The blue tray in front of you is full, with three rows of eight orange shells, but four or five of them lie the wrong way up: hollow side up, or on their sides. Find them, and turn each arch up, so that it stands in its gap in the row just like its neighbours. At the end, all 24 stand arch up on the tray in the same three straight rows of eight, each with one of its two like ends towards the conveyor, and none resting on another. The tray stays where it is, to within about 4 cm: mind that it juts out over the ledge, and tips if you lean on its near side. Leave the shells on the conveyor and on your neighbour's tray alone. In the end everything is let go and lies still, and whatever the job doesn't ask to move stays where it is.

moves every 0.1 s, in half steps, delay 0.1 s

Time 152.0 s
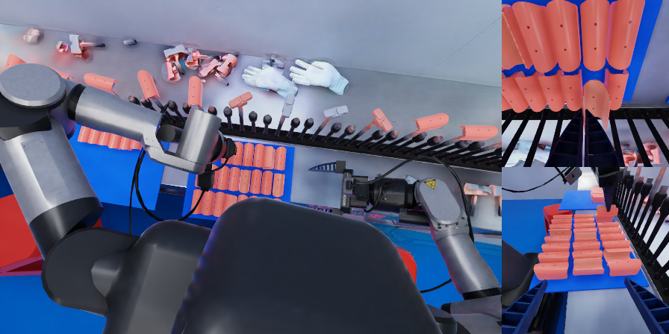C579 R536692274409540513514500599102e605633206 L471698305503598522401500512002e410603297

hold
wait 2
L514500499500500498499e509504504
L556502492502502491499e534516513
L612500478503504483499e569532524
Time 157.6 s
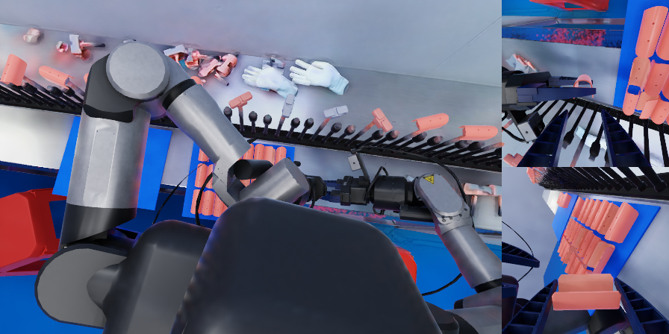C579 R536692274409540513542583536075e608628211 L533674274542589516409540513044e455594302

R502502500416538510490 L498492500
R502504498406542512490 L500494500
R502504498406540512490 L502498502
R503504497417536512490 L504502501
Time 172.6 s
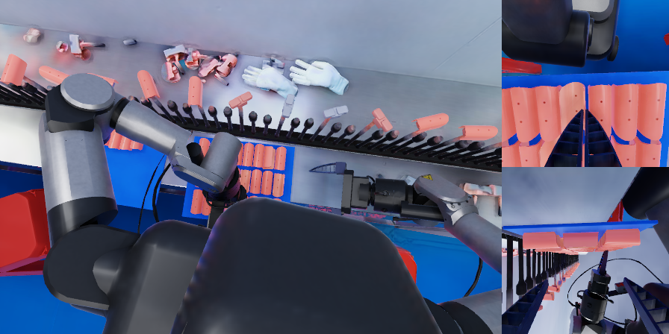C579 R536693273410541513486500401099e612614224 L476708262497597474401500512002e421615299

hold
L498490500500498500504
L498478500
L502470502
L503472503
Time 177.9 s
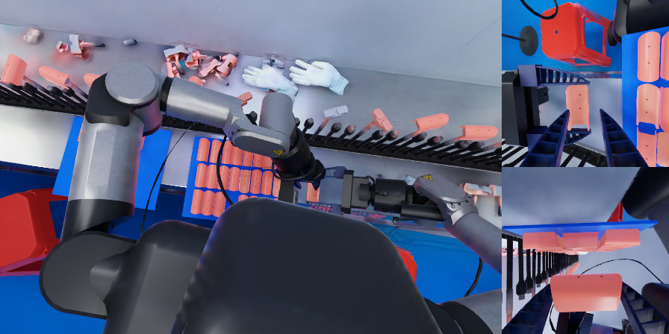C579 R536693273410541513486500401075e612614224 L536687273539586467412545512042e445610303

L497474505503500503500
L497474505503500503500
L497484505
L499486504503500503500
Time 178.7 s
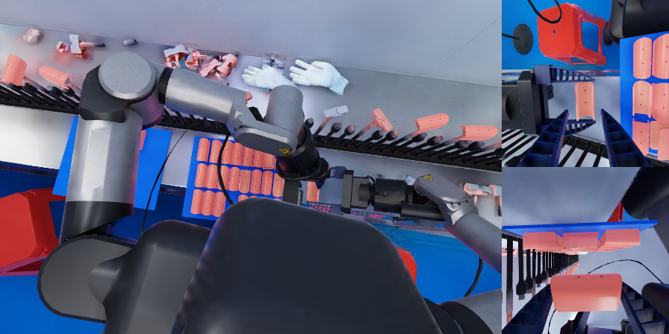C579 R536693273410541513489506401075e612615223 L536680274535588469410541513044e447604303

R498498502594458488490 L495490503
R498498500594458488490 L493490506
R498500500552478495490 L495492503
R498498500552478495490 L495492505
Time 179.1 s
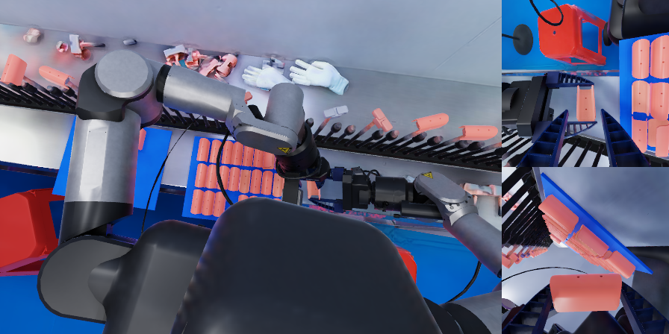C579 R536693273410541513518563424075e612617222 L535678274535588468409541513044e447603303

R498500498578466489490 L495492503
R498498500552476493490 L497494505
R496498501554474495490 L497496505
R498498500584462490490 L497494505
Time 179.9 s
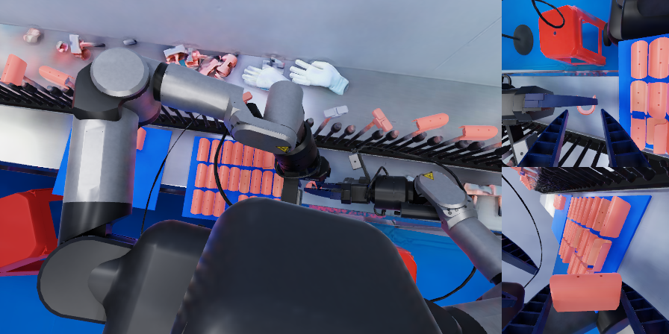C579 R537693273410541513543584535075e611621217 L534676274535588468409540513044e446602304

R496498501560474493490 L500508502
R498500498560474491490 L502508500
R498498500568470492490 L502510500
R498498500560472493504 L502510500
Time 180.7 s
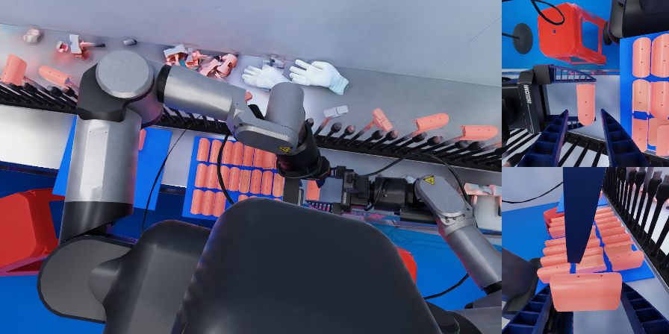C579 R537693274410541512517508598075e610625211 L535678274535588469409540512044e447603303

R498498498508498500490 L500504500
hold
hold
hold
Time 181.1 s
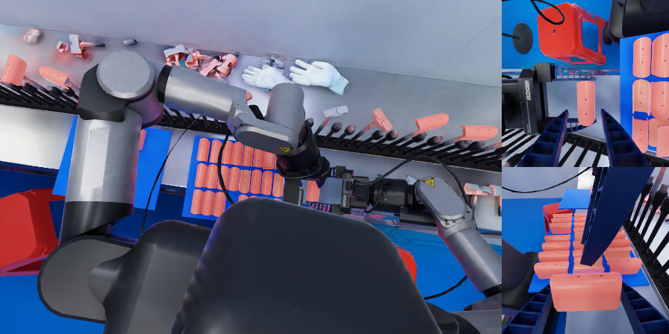C579 R536693273410541513514500599075e610625210 L536679274535588469409540513044e447603303

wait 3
L504510499
L508520498500502500500
L508524498
L508522498
L506516499
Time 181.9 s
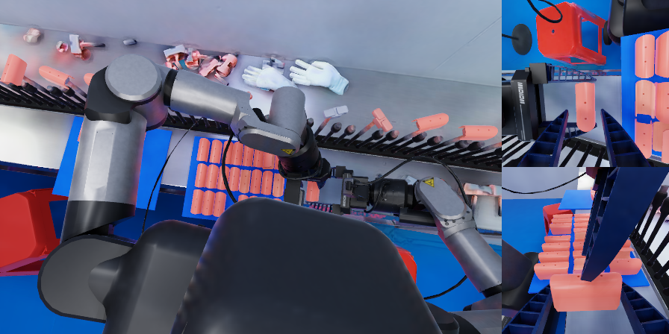C579 R536693273410541513514500599075e609625210 L537682274535588469410540513044e449605303

L506514499
L506514501
L506516499
L504510499
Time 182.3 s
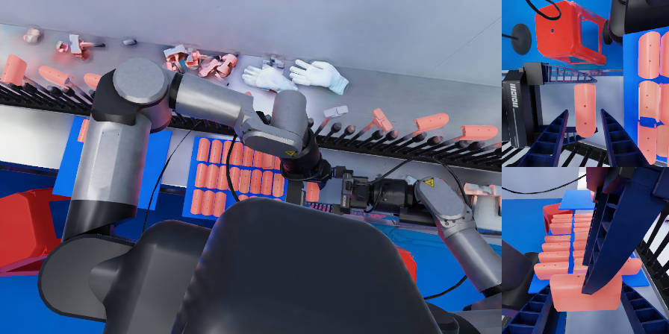C579 R536693273410541513514500599075e609625210 L538685274535588469410540513044e450607303

L504508499
L504510499
L504512499
L504510499502502500494
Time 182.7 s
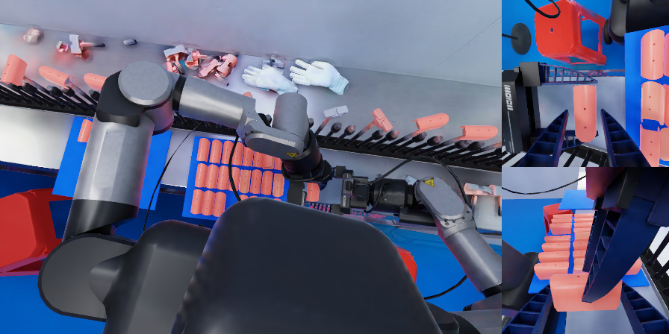C579 R536693273410541513514500599075e609625210 L539687274535588468410540513044e452609302

L502506500502502500494
L500502500500500500484
L500500500500500500487
L500500500500500500493
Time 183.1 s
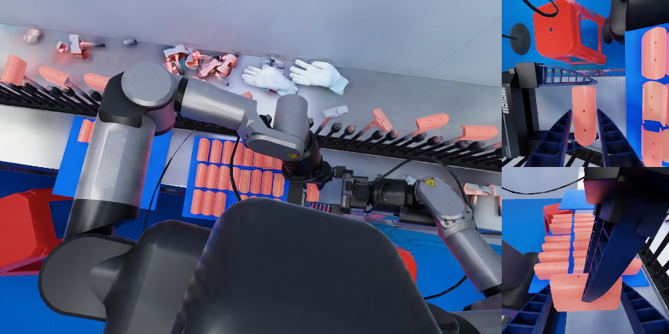C579 R536693273410541513514500599075e609625210 L539689273535588469410540514032e452609302

hold
hold
hold
R500500500500500500525 L500500500500500500506
R500500500500500500525
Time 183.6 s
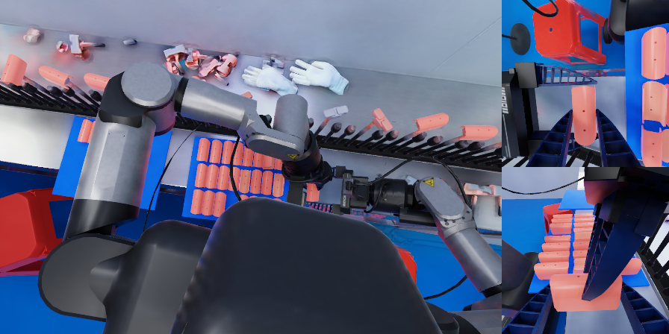C579 R536693273410541513514500599078e609625210 L539689274535588469410540514030e452609302

R500500500500500500518 L498496500
L496494501
L494494501
L495492503
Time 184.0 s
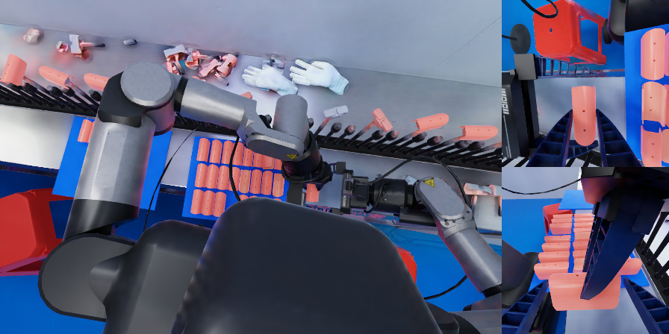C579 R536693273410541513514500599099e609625210 L539688273535588469410540515030e452609302

L495492503
L495492503
L495492503
L495492503
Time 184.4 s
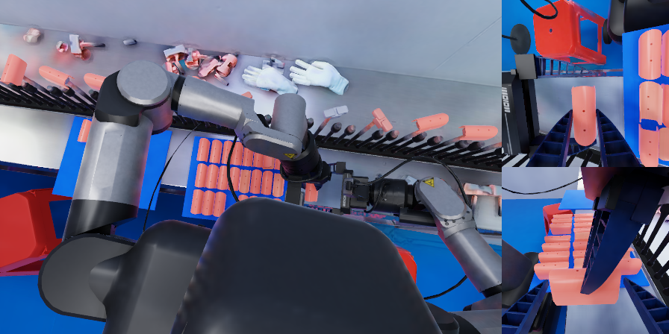C579 R536693273410541513514500599099e609625210 L538687273535588469410541515030e451608302

L495492503
L492492502
L492490502
L495492503
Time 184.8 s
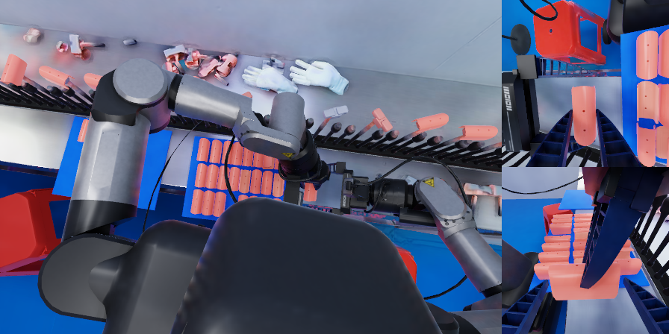C579 R536693273410541513514500599099e609625210 L537686273535588469410541515030e450608303

L497494503
L498496502
L498496502
L498496502
L498498502
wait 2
L483506497499500504500e492502502
L441526490499500515500e474510502
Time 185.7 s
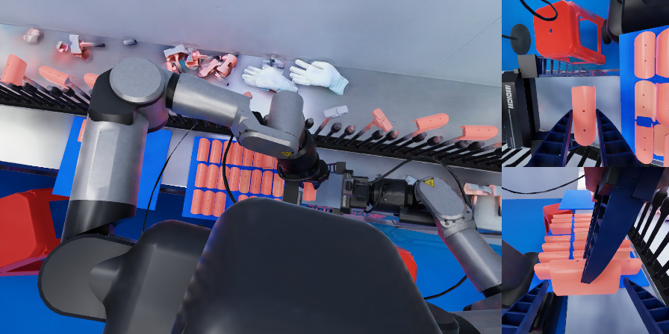C579 R536693273410541513514500599099e609625210 L536686274534589469409540514030e448607303

L385548480499498525500e447520501
L342560470501498535500e426526499
L320560463504498538500e417530493
L321548457504498536500e414528488
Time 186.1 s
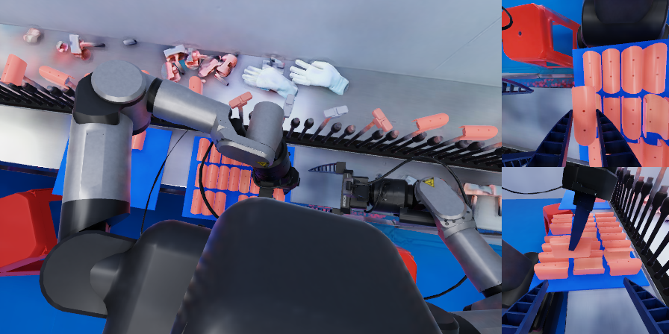C579 R536693273410541513514500599099e609625210 L511694270517594471403522513030e438611303

L335536458505498532500e421522484
L372522464505498523500e435516485
L421510476503498514500e459510488
L469504488e482504494
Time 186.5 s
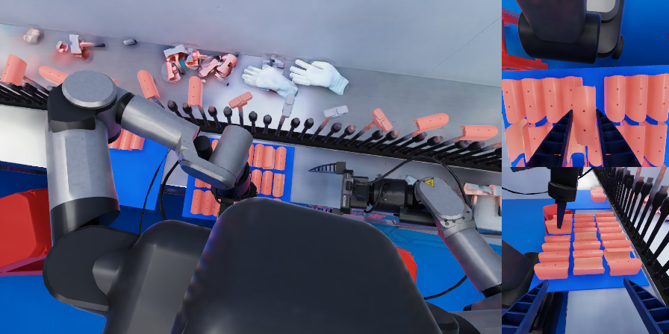C579 R536693273410541513514500599099e609625210 L482700263499597475401502512030e424614300

L493504495
hold
hold
hold
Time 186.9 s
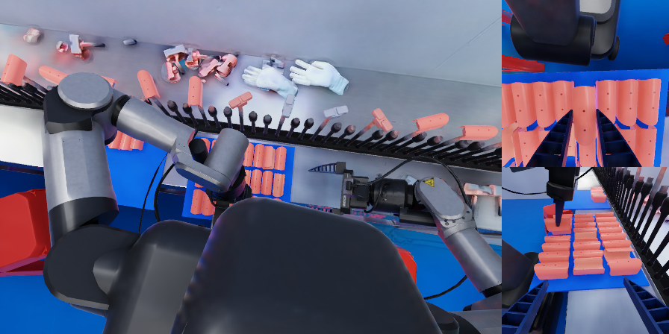C579 R536693273410541513514500599099e609625210 L480701262497597475401500511030e422615300

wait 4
L502504500
L502510500
L500518500
L500522500e513494505
L500522500e515492505
L499520504
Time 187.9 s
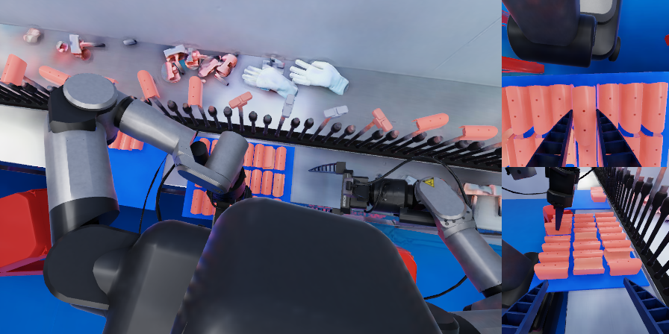C579 R536693273410541513514500599099e609625210 L480705262498597474401500511030e423616300

L498522502
L500522500
L500514500
L500506502
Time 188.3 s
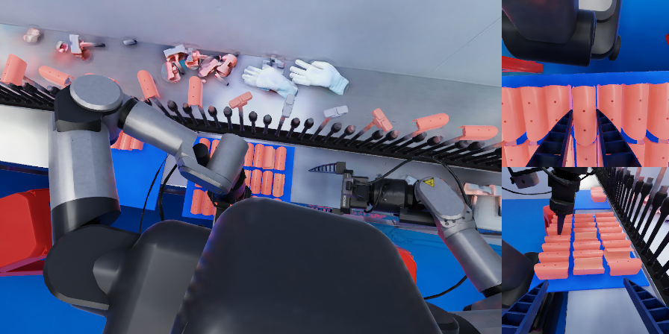C579 R536693273410541513514500599099e609625210 L480709262497597475401500511030e424617300

L500504502
L500504500500502500514
hold
hold
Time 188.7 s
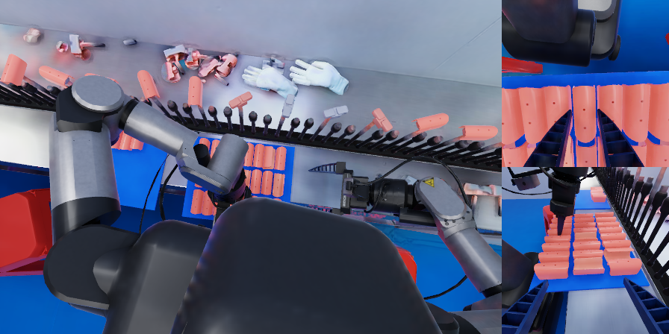C579 R536693273410541513514500599099e609625210 L480709262497597475401500512038e424617300

L500500502500500500492
L500500502500500500491
L500500502500500500494
hold
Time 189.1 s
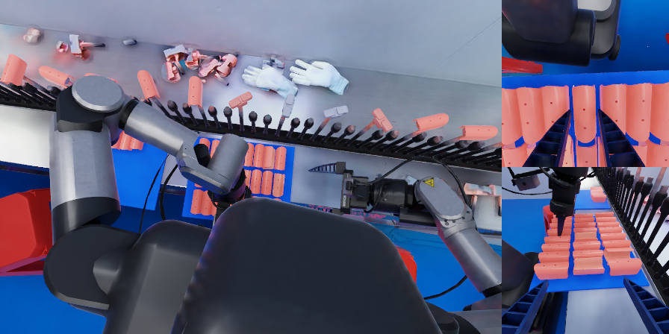C579 R536693273410541513514500599099e609625210 L480709262497597475401500512035e424617300

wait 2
L500488500
L500476500
L501482504e506478507
L501482504e506476507
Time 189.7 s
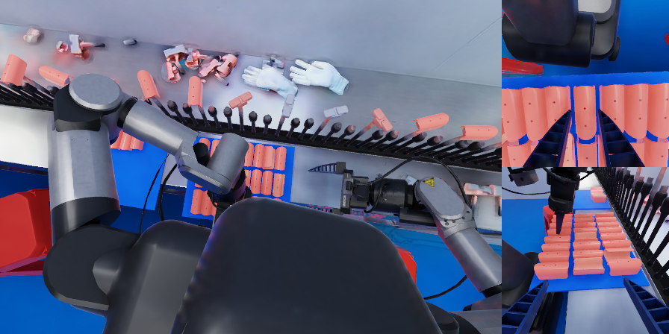C579 R536693273410541513514500599099e609625210 L480707262497597474401500512035e424616300

L497476503
L498470502500500502475
L499468504500500502474
L501480504502500500485
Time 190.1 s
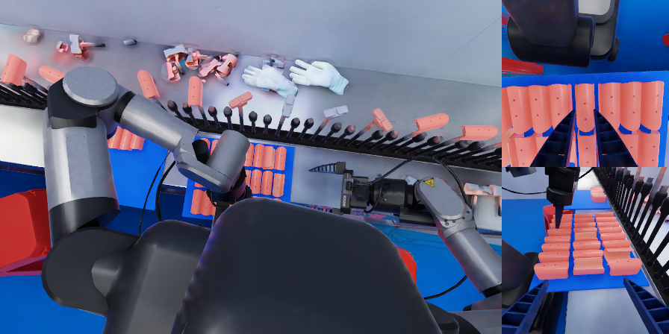C579 R536693273410541513514500599099e609625210 L480702262496596474401500512018e425612301

L499492504
hold
hold
hold
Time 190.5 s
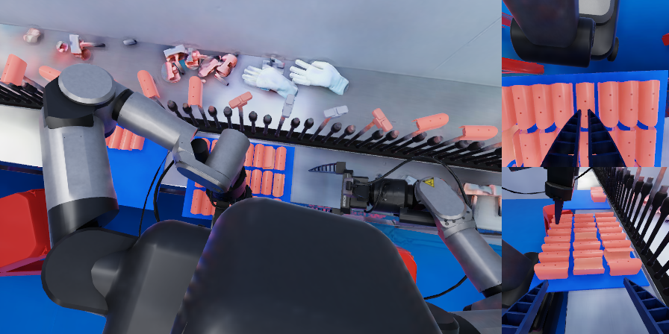C579 R536693273410541513514500599099e609625210 L480700262497597474401500512008e425611301

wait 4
L517508543510500498500e506506501
L548516621532500495500e516516501
L554512636536498494500e520520500
L531504567518498496500e512512499
L506502511
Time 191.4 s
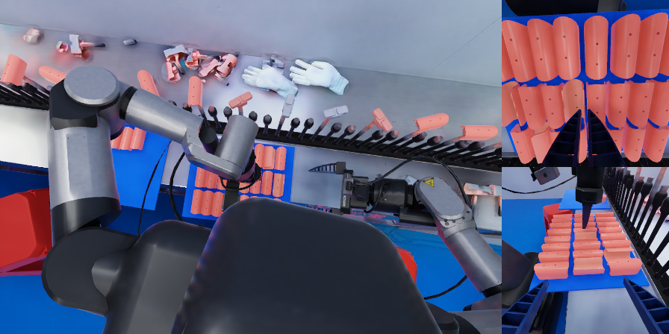C579 R536693273410541513514500599099e609625210 L487702282499600493401500512008e427612301

L501502496
L501502496
L499502496
L499502496
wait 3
L500506498
L500512500500502500500
L500520500
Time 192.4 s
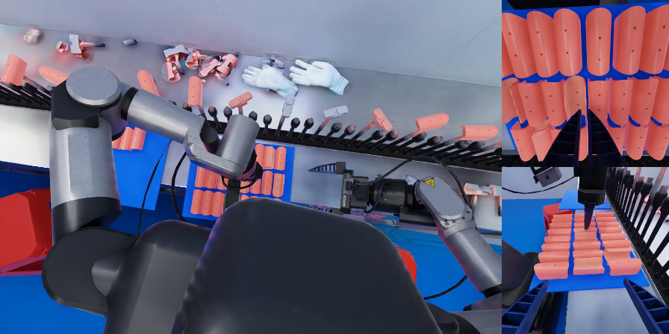C579 R536693273410541513514500599099e609625210 L487703282500600493401500512008e427613301

L500524500e513494503
L500522498e513490505
L498516502
L500510502
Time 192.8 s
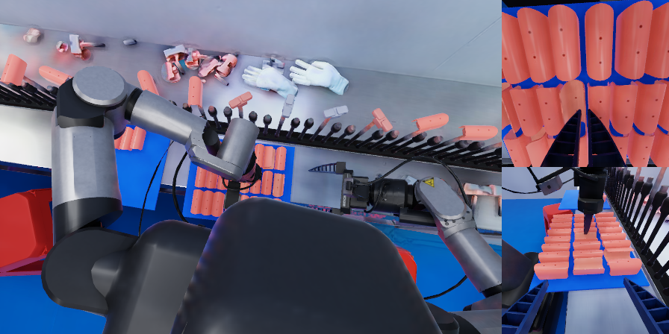C579 R536693273410541513514500599099e609625210 L487707282500600493401500512008e429613302

L500506502
L500504502500500500495
L500502500500500500495
hold
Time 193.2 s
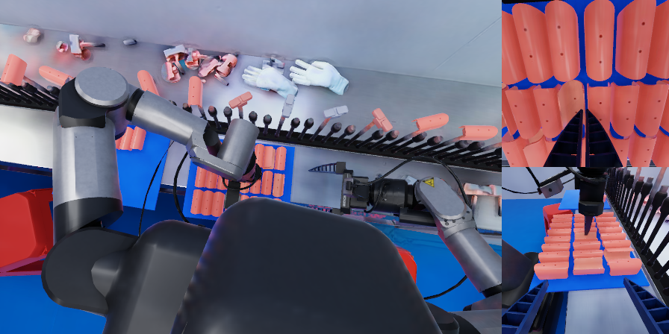C579 R536693273410541513514500599099e609625210 L487708282499600493401500512003e429613302

hold
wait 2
L502490500
L502480500
L500472502e503470505
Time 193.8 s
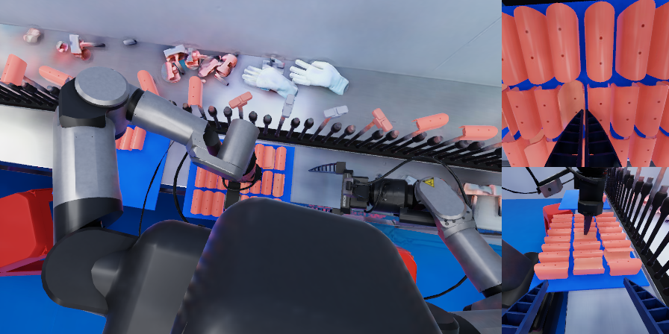C579 R536693273410541513514500599099e609625210 L487707282499600493401500513002e429612302

L499472506e503466505
L499474506
L499474504
L501472504
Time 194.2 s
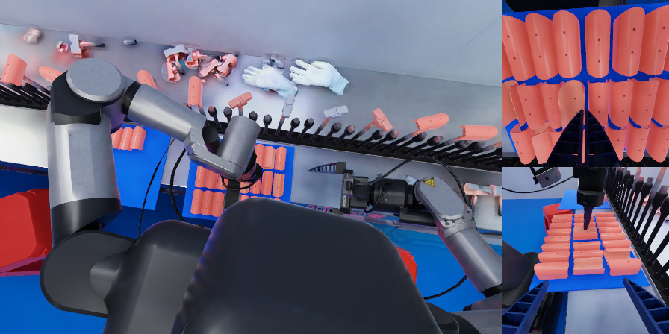C579 R536693273410541513514500599099e609625210 L487703282499600493401500513002e430608303

L501470504
L501482504
L501492504e502486502
L499496504e502488502
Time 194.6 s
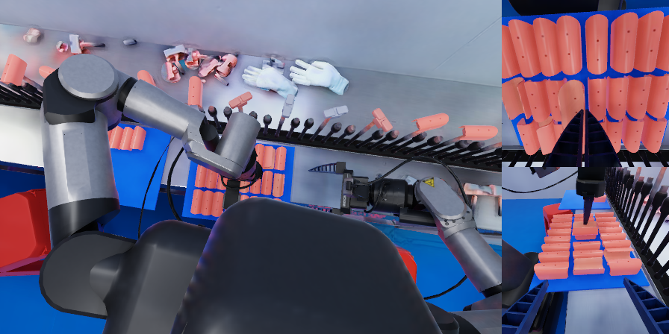C579 R536693273410541513514500599099e609625210 L487699282499600493401500513002e429605303

L499498504
hold
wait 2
L552500493499502484500e508516500
L664494473493504450500e526558496
